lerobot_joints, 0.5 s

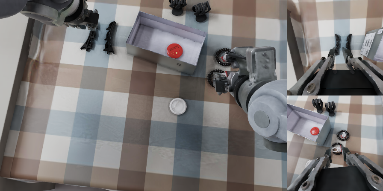R joints -13 46 -69 80 92 -11 28, 503 -200 50, 48 12 -87, 25 -97 0, 31. L joints -5 -72 83 -51 -125 27 -30, 591 148 58, 25 -2 -97, -5 -100 0, 24. Camera 247 -39 745, 25 4 -97, 11 -99 -1
{"right_j1.pos": -12.6, "right_j2.pos": 45.8, "right_j3.pos": -68.8, "right_j4.pos": 80.3, "right_j5.pos": 91.6, "right_j6.pos": -11.1, "right_j7.pos": 27.7, "right_grip.pos": 35, "left_j1.pos": -5.0, "left_j2.pos": -72.4, "left_j3.pos": 83.4, "left_j4.pos": -51.0, "left_j5.pos": -125.0, "left_j6.pos": 27.0, "left_j7.pos": -29.5, "left_grip.pos": 28}

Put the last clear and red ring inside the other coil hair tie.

{"right_j1.pos": -14.5, "right_j2.pos": 48.5, "right_j3.pos": -69.2, "right_j4.pos": 75.1, "right_j5.pos": 90.6, "right_j6.pos": -9.2, "right_j7.pos": 25.2, "right_grip.pos": 27, "left_j1.pos": -5.0, "left_j2.pos": -72.4, "left_j3.pos": 83.4, "left_j4.pos": -51.0, "left_j5.pos": -125.0, "left_j6.pos": 27.0, "left_j7.pos": -29.5, "left_grip.pos": 27}
